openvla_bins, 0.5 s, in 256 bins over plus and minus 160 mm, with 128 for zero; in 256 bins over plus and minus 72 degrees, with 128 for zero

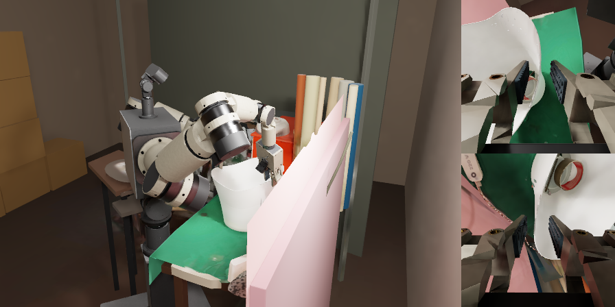R 139 91 1309, 11 64 76, -64 -54 55, 27. L -55 48 1483, 0 92 -40, -88 19 44, 26. Camera 766, 0 -94 -34

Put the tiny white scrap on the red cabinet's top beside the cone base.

128 104 76 128 128 128 93 135 85 201 142 157 120 93
